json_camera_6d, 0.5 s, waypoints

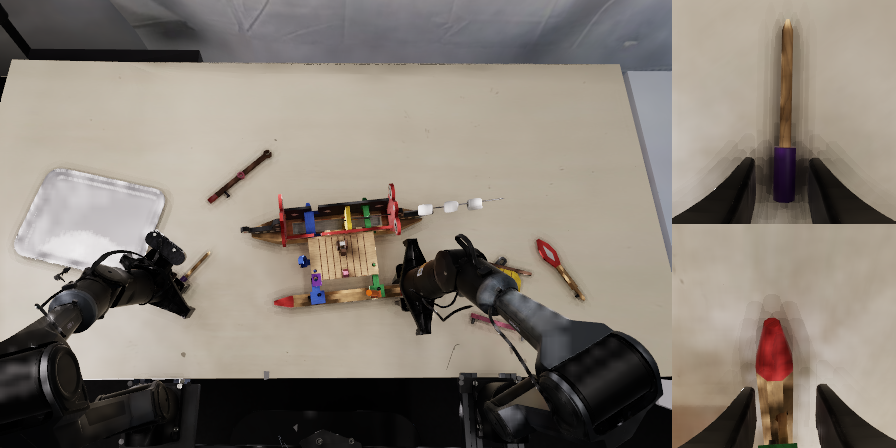R 121 125 904, -27 28 92, 10 96 -26, 32. L -303 112 931, 20 7 98, 79 58 -20, 25. Camera 933, 2 -34 -94
{"right": {"position": [0.121, 0.125, 0.904], "rotation": [0.956, -0.024, 0.292, 0.105, 0.959, -0.265], "gripper": 0.032}, "left": {"position": [-0.303, 0.112, 0.931], "rotation": [0.582, -0.811, -0.059, 0.789, 0.580, -0.202], "gripper": 0.025}}

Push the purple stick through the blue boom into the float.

{"right": {"position": [0.121, 0.125, 0.904], "rotation": [0.956, -0.022, 0.293, 0.104, 0.959, -0.264], "gripper": 0.032}, "left": {"position": [-0.301, 0.112, 0.931], "rotation": [0.587, -0.807, -0.060, 0.785, 0.586, -0.204], "gripper": 0.000}}
